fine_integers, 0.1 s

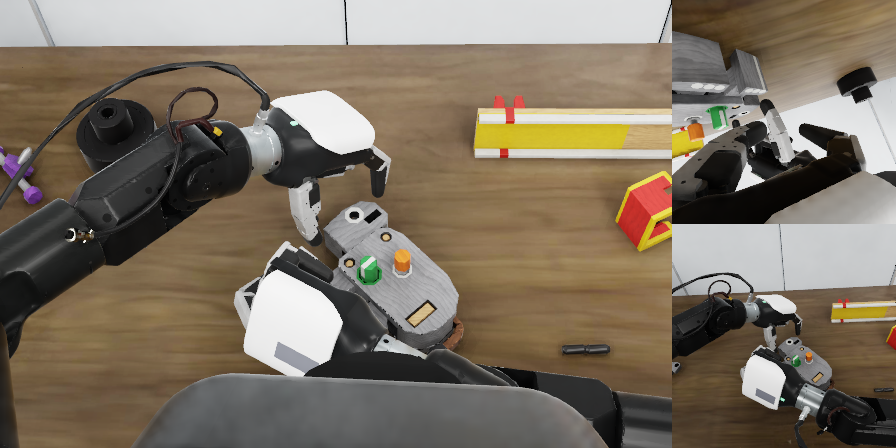R 394 82 107, 81 16 -57, 3 95 31, 31, tips -5 115 184, -5 165 178, -14 122 115, -33 124 111, -52 127 109. L 510 32 56, -22 -19 -96, 64 -76 0, 75, tips 9 92 185, 8 186 179, 17 123 114, 36 124 110, 55 127 108. Camera -5 -6 864, 52 5 -85, 0 -100 -6
39365,8201,10724,2109,21812,3285,3115,-543,11528,18357,-462,16531,17849,-1414,12224,11471,-3330,12412,11127,-5215,12742,10883,51019,3196,5647,28271,10322,-4174,7533,929,9236,18494,774,18628,17919,1716,12343,11434,3559,12391,11032,5488,12714,10752

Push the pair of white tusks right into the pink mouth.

38411,4617,11671,4096,22330,4161,3075,-543,11527,18357,-462,16531,17849,-1414,12224,11471,-3330,12412,11127,-5215,12742,10883,51033,3196,5660,28268,10321,-4168,8387,932,9309,18492,774,18626,17919,1715,12343,11428,3558,12391,11025,5488,12714,10752
